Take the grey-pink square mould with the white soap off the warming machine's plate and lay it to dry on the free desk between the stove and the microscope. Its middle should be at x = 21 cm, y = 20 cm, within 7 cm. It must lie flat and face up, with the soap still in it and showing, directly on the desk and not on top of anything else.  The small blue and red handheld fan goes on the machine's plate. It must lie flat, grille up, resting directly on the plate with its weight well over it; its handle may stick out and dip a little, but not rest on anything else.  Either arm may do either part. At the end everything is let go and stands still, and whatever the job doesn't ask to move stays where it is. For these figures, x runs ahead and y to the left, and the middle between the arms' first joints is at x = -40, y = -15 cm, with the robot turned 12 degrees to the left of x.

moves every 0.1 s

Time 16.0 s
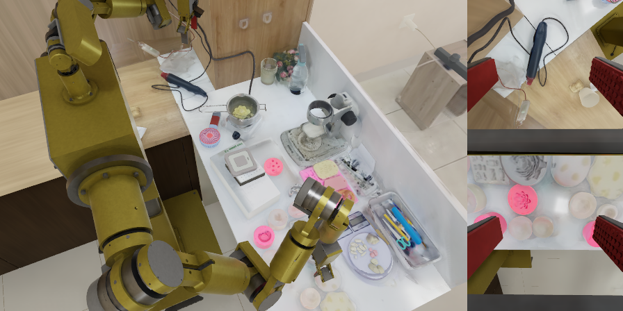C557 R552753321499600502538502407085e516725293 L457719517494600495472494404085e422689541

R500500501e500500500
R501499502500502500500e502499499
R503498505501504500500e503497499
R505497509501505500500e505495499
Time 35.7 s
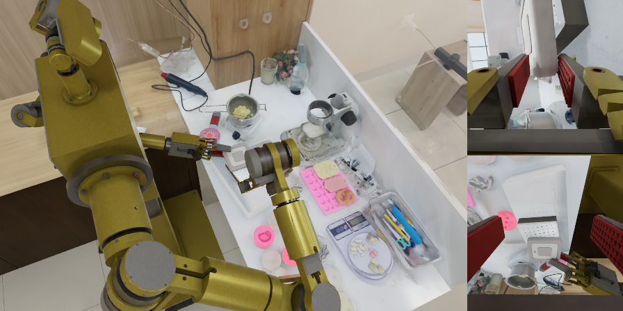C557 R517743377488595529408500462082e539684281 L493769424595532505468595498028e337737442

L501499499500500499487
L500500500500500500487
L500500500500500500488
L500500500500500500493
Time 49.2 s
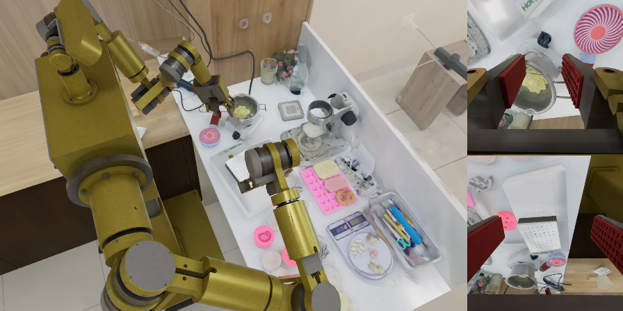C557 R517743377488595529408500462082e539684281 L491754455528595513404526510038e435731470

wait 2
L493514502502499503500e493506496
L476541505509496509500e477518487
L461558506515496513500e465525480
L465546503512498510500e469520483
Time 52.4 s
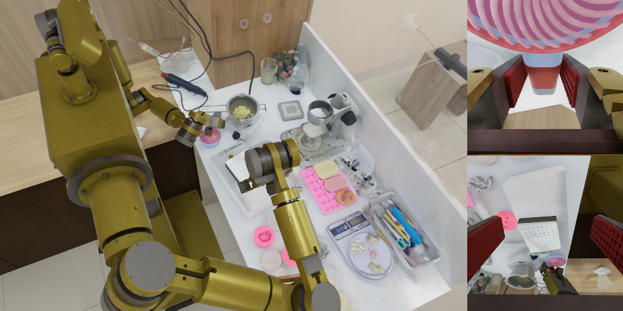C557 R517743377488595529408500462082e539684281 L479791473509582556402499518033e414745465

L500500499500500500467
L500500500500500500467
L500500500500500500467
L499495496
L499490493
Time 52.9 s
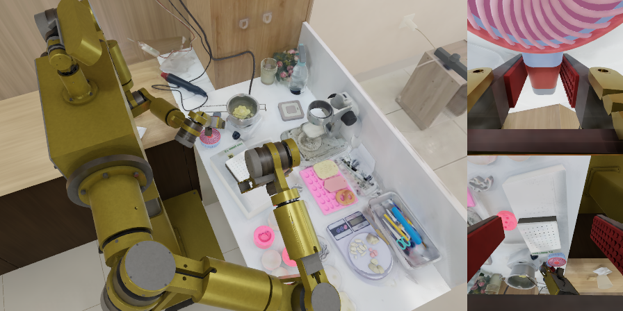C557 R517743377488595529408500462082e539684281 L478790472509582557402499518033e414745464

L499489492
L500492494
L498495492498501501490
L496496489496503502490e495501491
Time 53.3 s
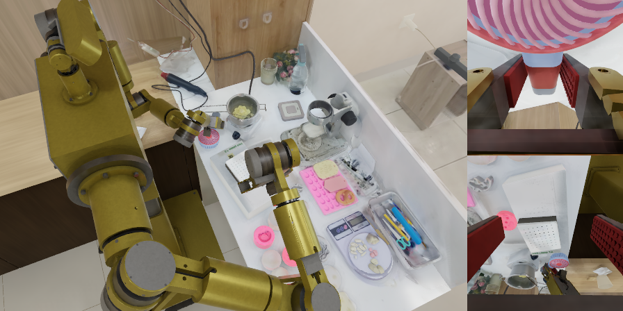C557 R517743377488595529408500462082e539684281 L477787469509583555402498519033e415744462

L495496488496503502490e494501490
L495497489496502501490
L496496491497502501490
L497497493498502501490
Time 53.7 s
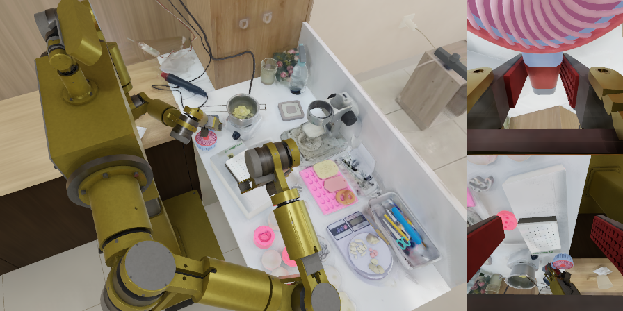C557 R517743377488595529408500462082e539684281 L476785465509586551402498522033e414744459

L498497493497502502490
L497497493496503503490
L498496494496503502490
L498497495497503502490
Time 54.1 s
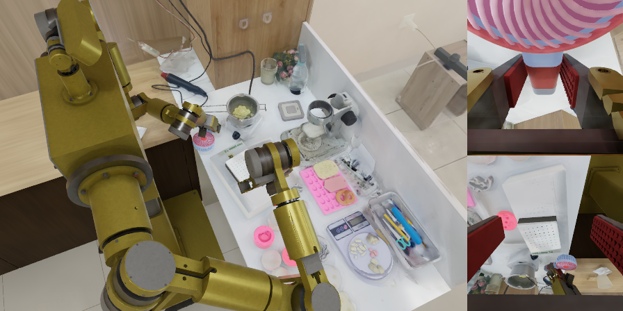C557 R517743377488595529408500462082e539684281 L474784461508589545404495527033e414744458

L499497495497502502490
L499497495497502502490
L499497496498502502490
L499498497498502501490
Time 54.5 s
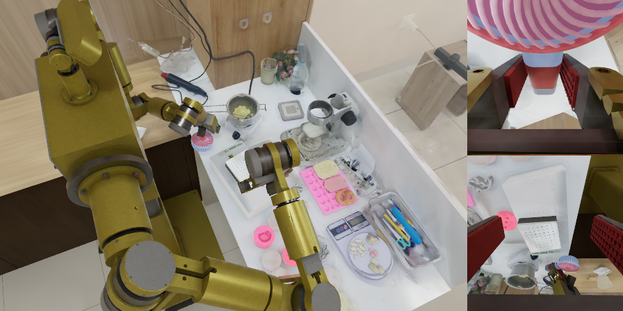C557 R517743377488595529408500462082e539684281 L474783460507590542405493529033e415743458

L500495494496505502490
L499492490494508504490
L500491491494508504490
L501495495497504502490
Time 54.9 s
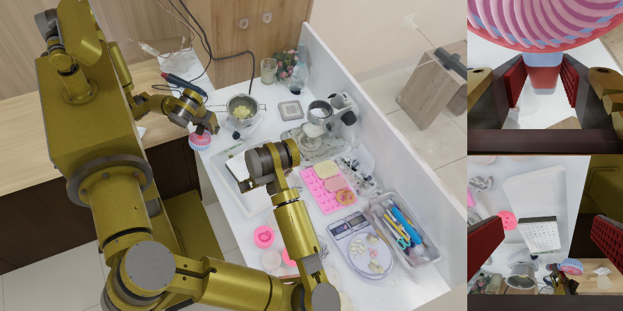C557 R517743377488595529408500462082e539684281 L473780456506594534409491540033e417742458

hold
hold
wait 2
L504498498499503500490e502499502
L515492490495512499490e508497506
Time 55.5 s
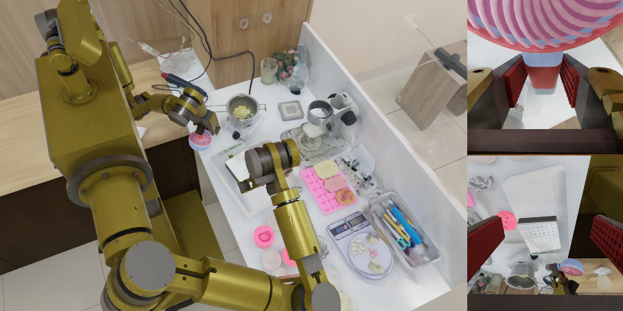C557 R517743377488595529408500462082e539684281 L475779455507595532411492545033e419741458

L527483480491524498490e516493511
L535473472489532496490e522489515
L536464466490537494490e525486517
L532459464492539492490e525485517
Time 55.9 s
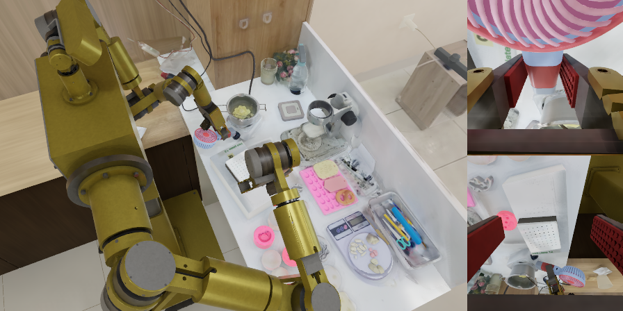C557 R517743377488595529408500462082e539684281 L489767442524597509444506582033e427737464

L524459467494537491490e522485516
L516465473496530492490e517487513
L509478483498518495490e511491507
L503491494499506498490e505496503
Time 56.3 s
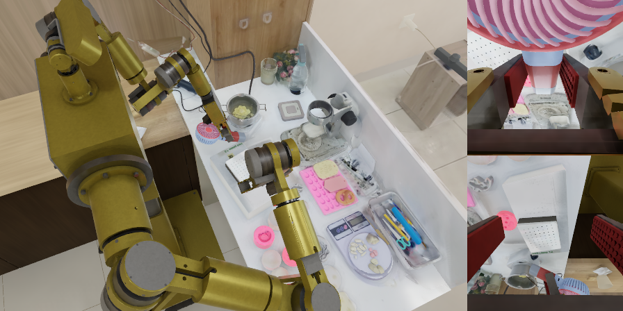C557 R517743377488595529408500462082e539684281 L494756432533594493478514596033e433733468

L500498499
hold
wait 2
L502501498500502500490e500500500
L508502491500506498490e499501499
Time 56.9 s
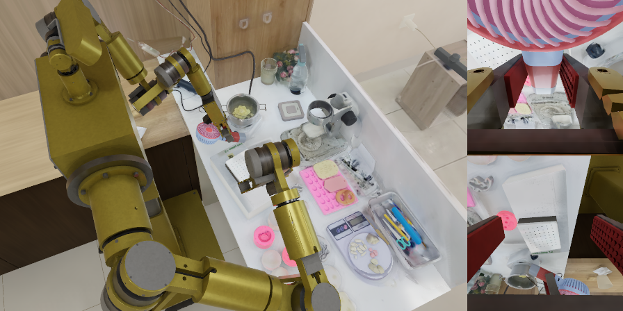C557 R517743377488595529408500462082e539684281 L496756431534594492481515597033e433733469

L516504483501511496490e498502498
L522506477501516494490e497502498
L525508472501520492490e495504498
L527509470502522491490e495504497
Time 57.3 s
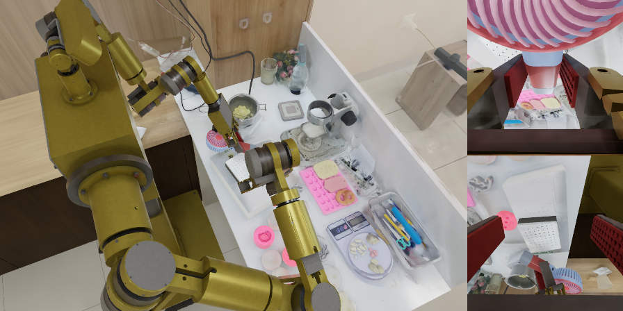C557 R517743377488595529408500462082e539684281 L504757422540591485505514599033e432734468

L528508470503522490490e496503496
L527508471504521490490e496503496
L524507473504519490490e496503496
L520505478503516490490e496503497
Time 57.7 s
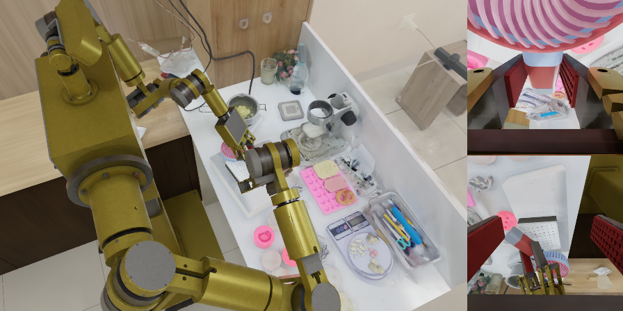C557 R517743377488595529408500462082e539684281 L517761408548584475541504591033e430735466

L515505484503512493490e496503498
L508504491502507496490e499501498
L503501496e499501500
hold
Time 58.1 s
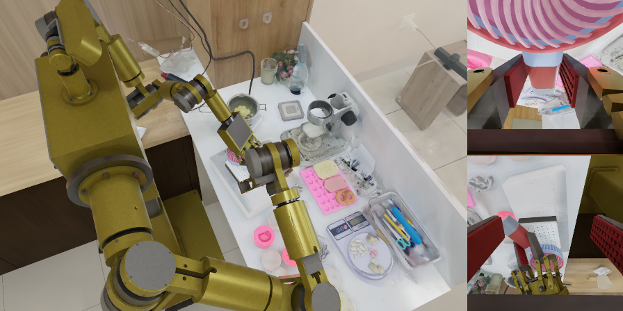C557 R517743377488595529408500462082e539684281 L520762405550582472549500587033e429736466

hold
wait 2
L500506500
L501512500
L500509501e507496519
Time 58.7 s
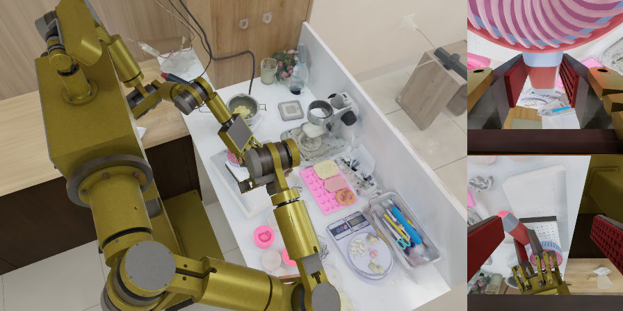C557 R517743377488595529408500462082e539684281 L520765404550582472549501587033e429736467

L499506501e511493524
L501506503
L500505500
L500504500e508493514
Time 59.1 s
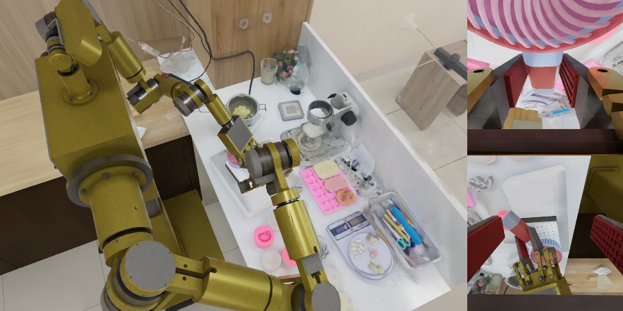C557 R517743377488595529408500462082e539684281 L521766405550582472549500587033e430735473

L500502500500500500523e510491517
L501501502501500500523
L498495502500500500522
L496489502500500500509
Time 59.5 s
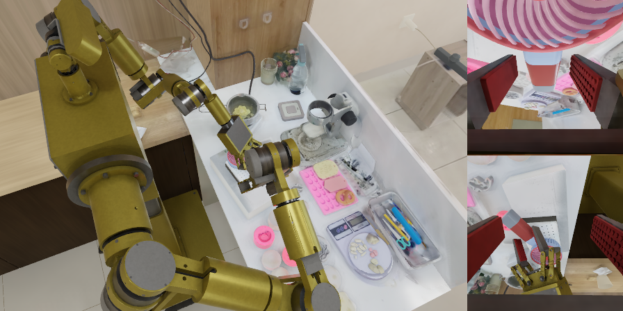C557 R517743377488595529408500462082e539684281 L520766405550582472549500587054e433733477

L496486502
L497486502e508492505
L498491501e507493506
L499491502
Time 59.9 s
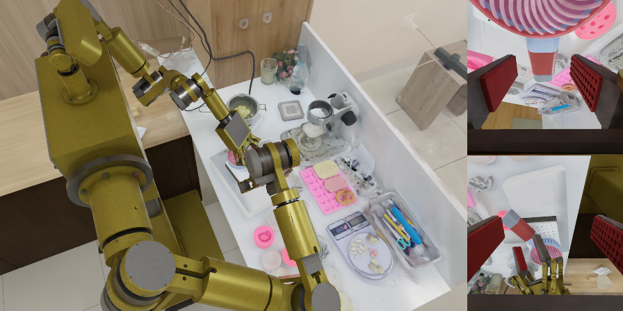C557 R517743377488595529408500462082e539684281 L519761406550582472549500587054e435731479

L498488501
L498486501
L497486501
L497486501
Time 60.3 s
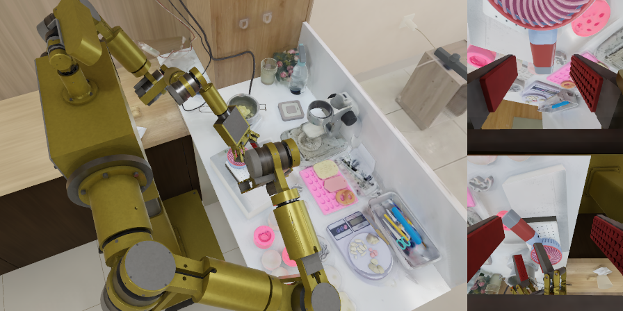C557 R517743377488595529408500462082e539684281 L517755406550582472549500587054e437729478

L499489501
L500495500
Le503496503
Le503497504
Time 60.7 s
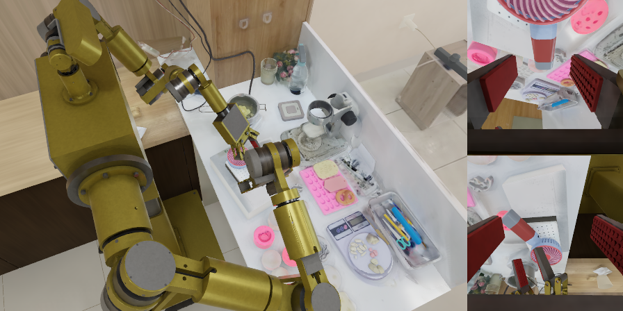C557 R517743377488595529408500462082e539684281 L517753407550582472549500587054e438728479

hold
hold
hold
L497497503501500501500e501500497
L488490511502501503500e500501489
